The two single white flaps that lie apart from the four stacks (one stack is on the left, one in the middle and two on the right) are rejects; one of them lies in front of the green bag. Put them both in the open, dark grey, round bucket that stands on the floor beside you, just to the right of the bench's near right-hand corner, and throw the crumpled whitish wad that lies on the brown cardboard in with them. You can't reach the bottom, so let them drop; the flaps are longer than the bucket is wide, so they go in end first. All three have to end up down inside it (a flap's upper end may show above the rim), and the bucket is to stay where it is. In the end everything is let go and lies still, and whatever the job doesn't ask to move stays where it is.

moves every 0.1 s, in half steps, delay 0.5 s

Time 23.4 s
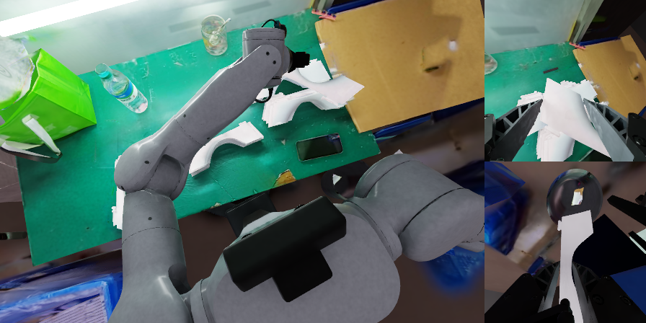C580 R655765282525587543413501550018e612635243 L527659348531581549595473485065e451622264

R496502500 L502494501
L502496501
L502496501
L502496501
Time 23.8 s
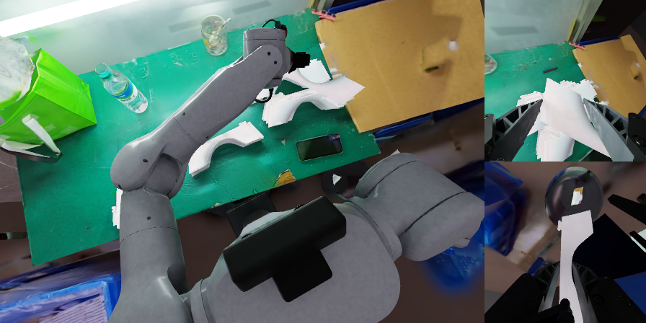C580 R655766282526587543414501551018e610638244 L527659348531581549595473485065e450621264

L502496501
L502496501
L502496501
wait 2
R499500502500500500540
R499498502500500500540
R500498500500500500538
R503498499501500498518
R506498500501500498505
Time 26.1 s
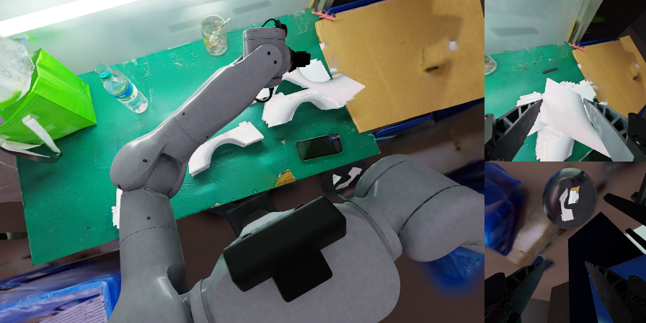C580 R653755283524586545414497551062e618624241 L528659348532581549595472485065e450621265

R454382508510488523500
R451388509513490527500
R450390509517494528500
R444394511519496529500
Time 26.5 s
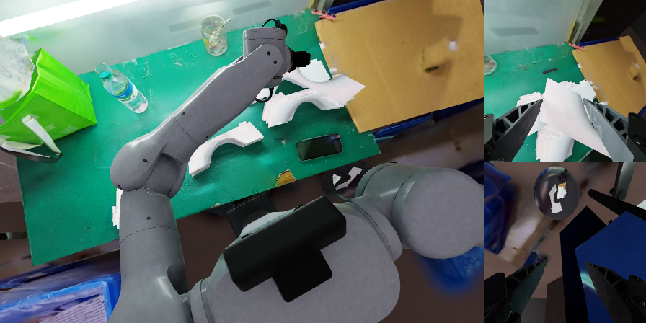C580 R647730287513584553414482549062e627600242 L528659348532581549595472485065e450621265

R440396516519494529500
R434402522520494531500
R429406524520494531500
R422412524522494532500
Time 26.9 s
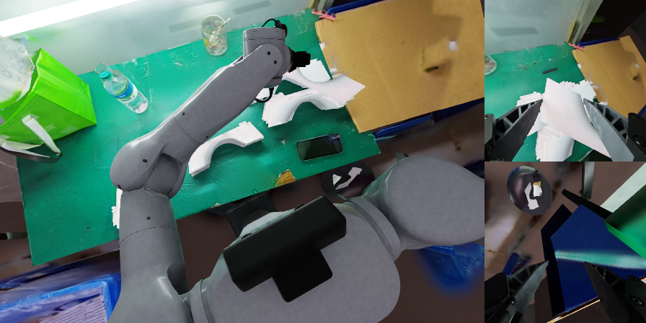C580 R635707292492577563417460538059e627581241 L528659348532581549595472485065e450621265

R419414527522494532500
R414420529522492532500e492484488
R409422530522492532500e494490493
R404428527520492531500
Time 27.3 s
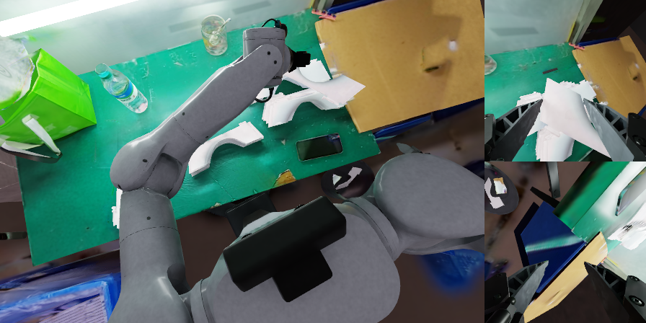C580 R620687296472563572427437527059e625571234 L528659348532581549595472485065e450621265

R401428529520492531500
R401430531520492531500
R401434531520494531500
R415446525518494526500
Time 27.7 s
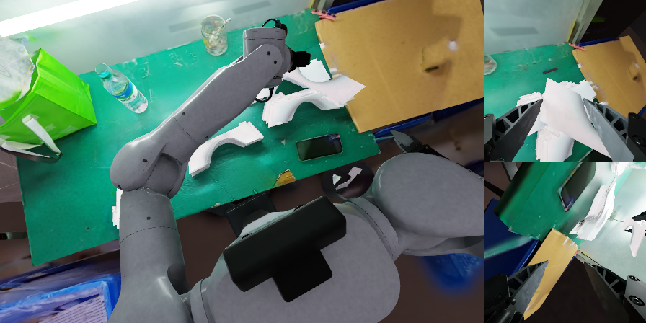C580 R603670302455542579443419511059e623568231 L528659348532581549595472485065e450621265

R426456521515494523500
R447468516511496517500
R460476510508496514500
R479488505504498506500
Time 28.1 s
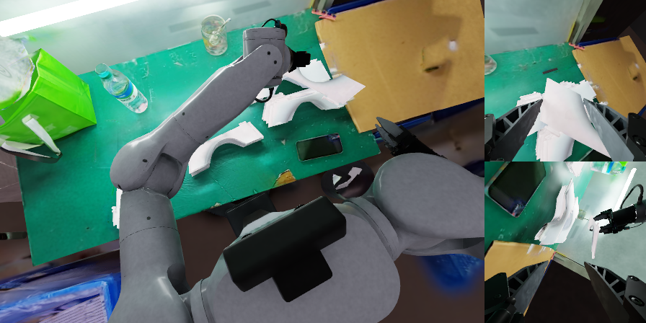C580 R583657308444520581462408496059e623570229 L528659348532581549595472485065e450621265

R490496503
hold
hold
hold
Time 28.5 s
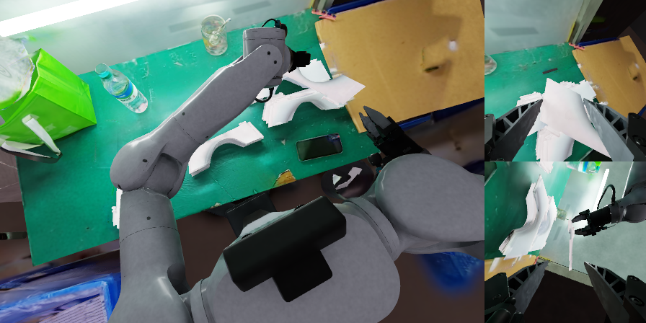C580 R572650311440506580473404488059e624573229 L528659348532581549595472485065e450621265

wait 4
R491500512500500500488
R483500521500500500488
R469498535502498501485
R464498544500498500491
R462496543501498503491
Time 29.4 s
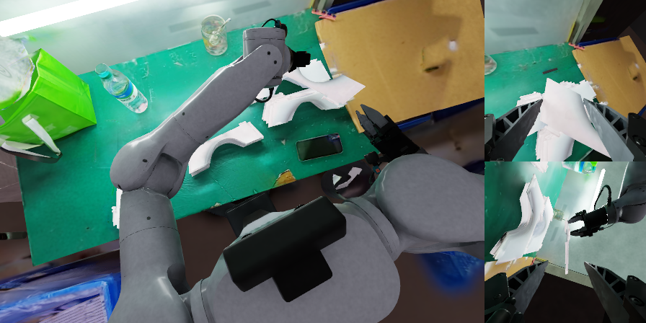C580 R571649311440505580474404487059e624575230 L528659348532581549595472485065e450621265

R467494537501498503496
R474496529
R481496523
R489498511502500501464
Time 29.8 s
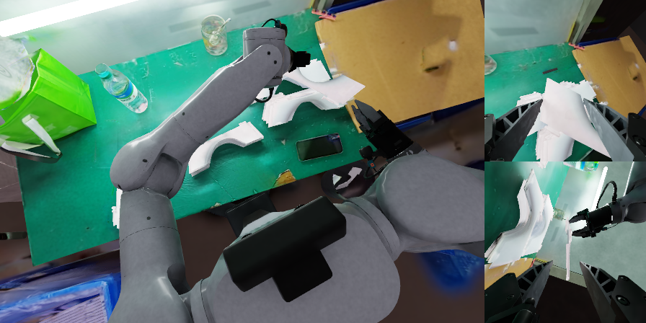C580 R566650317440506580474404488040e626577233 L528659348532581549595472485065e450621265

R496498505502500501464
R500500500500500500478
R500498500500498500494
R500498500500498500494
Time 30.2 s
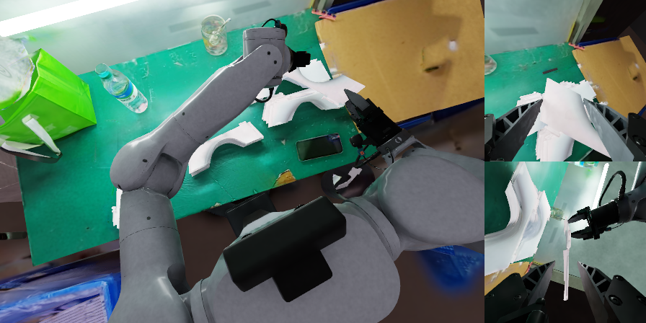C580 R561650323440506579475404488036e627580236 L528659348532581549595472485065e450621265

R500500500500500500494
hold
hold
hold
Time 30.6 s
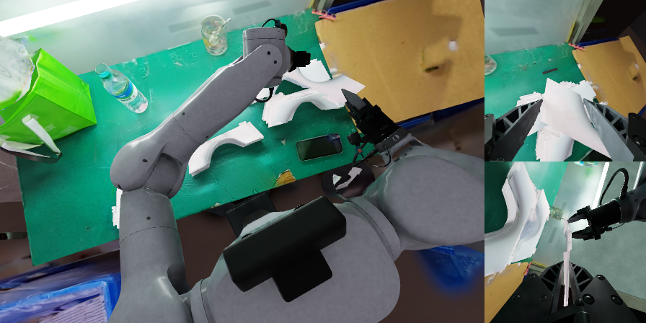C580 R561650324440505579475404487007e627581237 L528658348532581550595472485065e450621265

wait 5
L500500500500500500514
L500500500500500500514
L492480488500500500512
L484458475
L474436467
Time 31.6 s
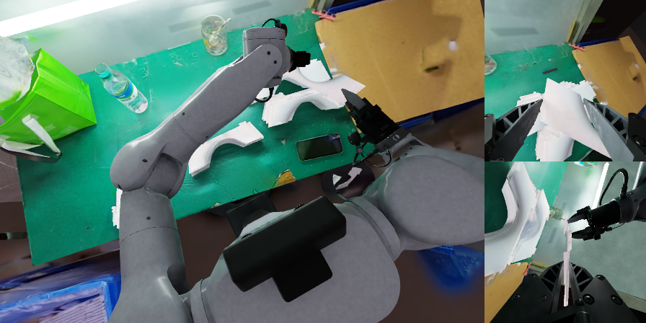C580 R561650324439505579475404487007e627581237 L528658348532581550595472485065e450621264

L470426461
R512498485 L474436468e456462498
R524498471501500498494 L480452480e461458500
R555496446498502493494 L486478492
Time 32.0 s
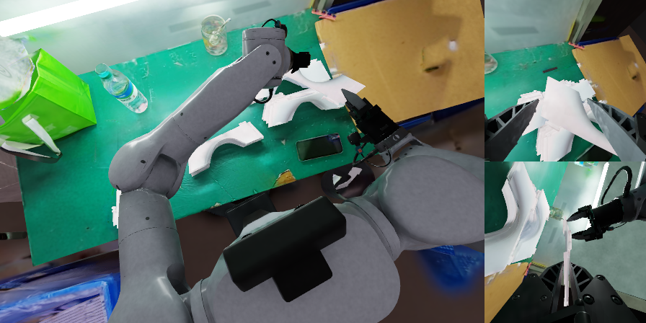C580 R561650324439505579475404487007e627581237 L526655345532581549595472485078e447620264

R574492430495506490494 L494494500
R597488419491510484494
R608482413491510479494 Le489480502
R617482412488510474494 Le487476501
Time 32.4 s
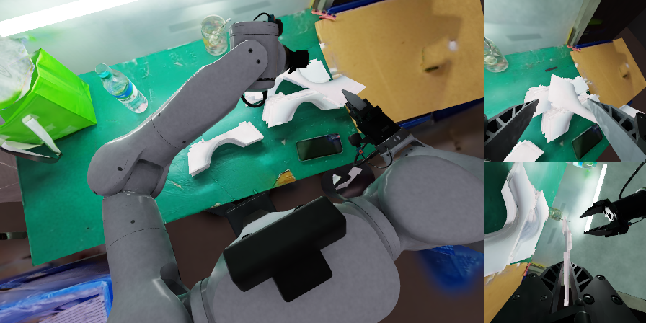C580 R562649321439505579475404486007e626578234 L522643338532581549595471485078e441616263

R619482413487510473494 L495498502
R620484415487512473494
R621486418487512472494
R623494419484512468494
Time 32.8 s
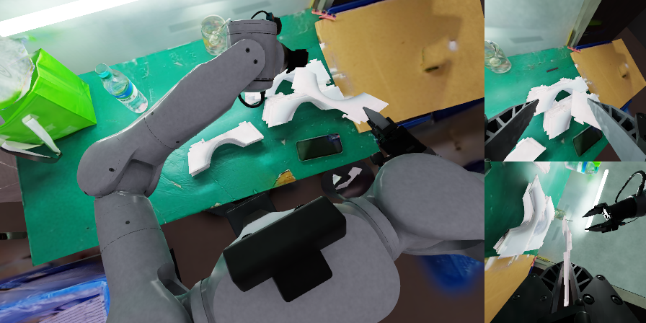C580 R578646306442512580467406490007e620565226 L522642338532581549595471485078e439613263

R624500421482512468494 Le491484501
R621512424480512469494 Le491482501
R620524428480510469494e490500486 L495500502
R615546439478510468494e504514489
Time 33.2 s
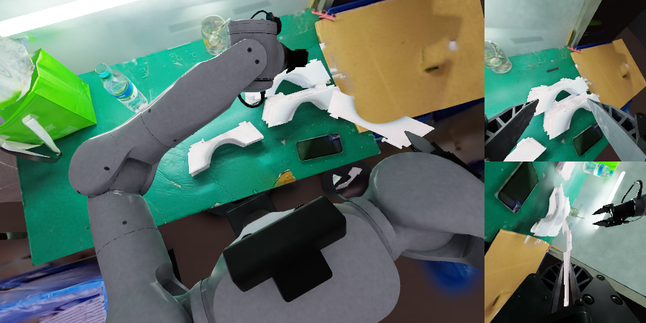C580 R600642289450528582451413500007e610551220 L521642338532581549595472485078e438610264

R612560449479512466494
R589584463475508469494
R575602473472506472494
R549618491473506475494
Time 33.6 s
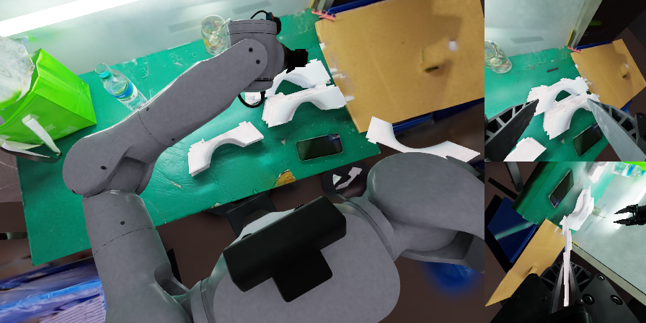C580 R624645274464549580434427515007e606547219 L521642338532581550595472485078e437609264

R534628500474504477494 Le496488500
R510634512477502483494 Le496486500
R499636519477502483494
R486638525477502487494e550572555
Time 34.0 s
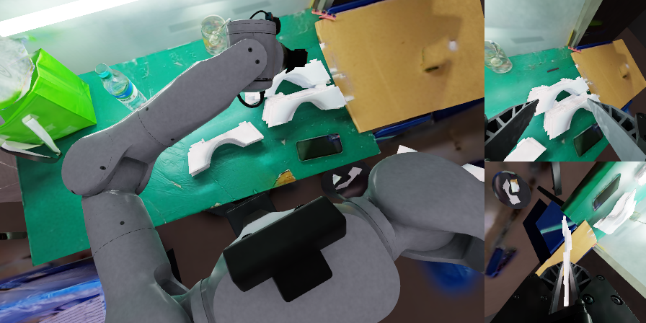C580 R644661265484569571421448532007e610552220 L521642338532581549595472485078e437608264

R479638528478500490494e547582563
R476638529480498490494
R475638533483500489494
R474638535485500490494
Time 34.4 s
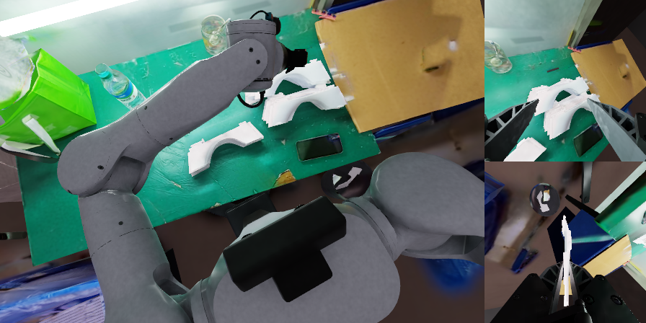C580 R651688265500582557415470544007e619563226 L521642338532581550595472485078e436607264

R470636538486498492494
R474636539490500494494
R474636539491500495494
R475636538493500495494e468638511
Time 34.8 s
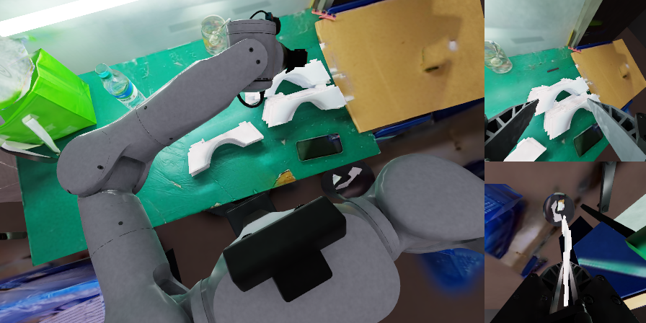C580 R649715268510590543414486549007e626581236 L521642338532581550595472485078e436607264

R476634534495502496494e450640507
R481618527
R482602519500504500494
R486574508
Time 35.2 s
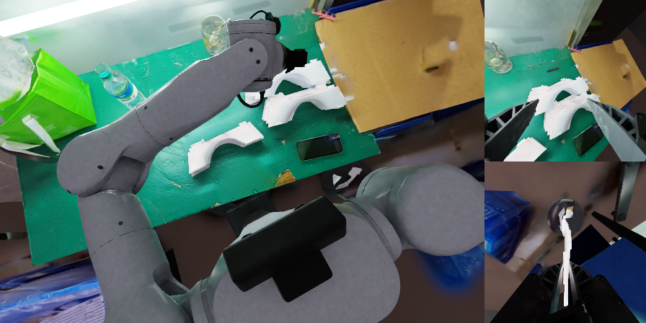C580 R645742272515593533413497549007e626605242 L521642338532581550595472485078e436607264

R487554506
R493528502
R494512498 Le497490501
R496504499 Le497490501
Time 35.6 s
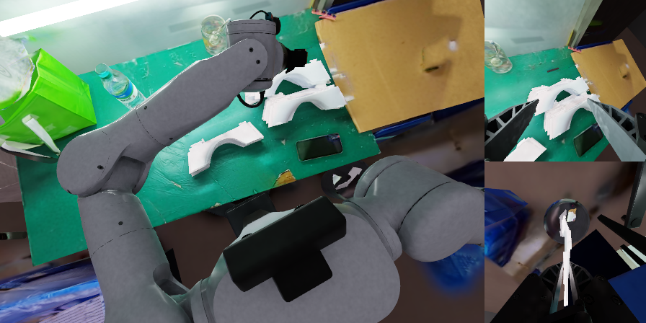C580 R643765276518594529413501549007e618627243 L521642338532581550595472485078e436607264

R497502497
R498502495
R498502495
R498502495
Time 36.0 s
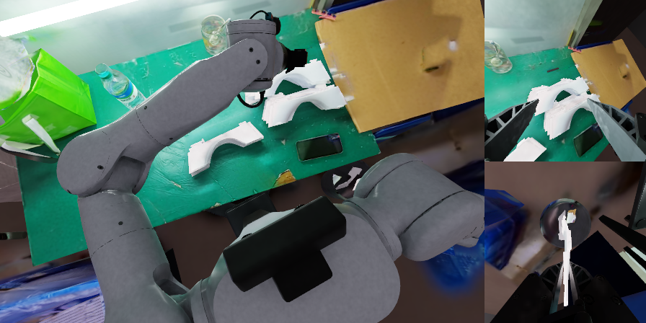C580 R642772277518594530414501550007e611636244 L521642338532581549595472485078e436606264

R498502495
R498502495
hold
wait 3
R500500500500500500533
